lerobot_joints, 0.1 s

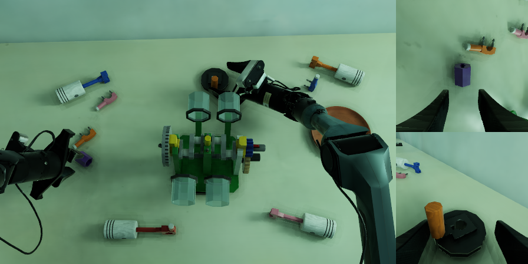R joints 10 155 -104 -65 -49 39, 580 -53 31, 55 79 -25, 82 -57 2, 86. L joints 16 99 -42 -52 29 5, 335 305 63, 40 -29 -87, 70 -51 50, 39. Camera 18 12 855, 44 0 -90, -2 -100 -1
{"right_j1.pos": 10.2, "right_j2.pos": 155.4, "right_j3.pos": -103.9, "right_j4.pos": -64.9, "right_j5.pos": -48.8, "right_j6.pos": 38.6, "right_grip.pos": 86, "left_j1.pos": 15.9, "left_j2.pos": 99.3, "left_j3.pos": -42.4, "left_j4.pos": -51.6, "left_j5.pos": 29.1, "left_j6.pos": 5.1, "left_grip.pos": 39}

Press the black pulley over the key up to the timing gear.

{"right_j1.pos": 11.3, "right_j2.pos": 157.4, "right_j3.pos": -106.4, "right_j4.pos": -64.9, "right_j5.pos": -47.8, "right_j6.pos": 40.0, "right_grip.pos": 87, "left_j1.pos": 15.9, "left_j2.pos": 99.3, "left_j3.pos": -42.4, "left_j4.pos": -51.6, "left_j5.pos": 29.1, "left_j6.pos": 5.1, "left_grip.pos": 39}
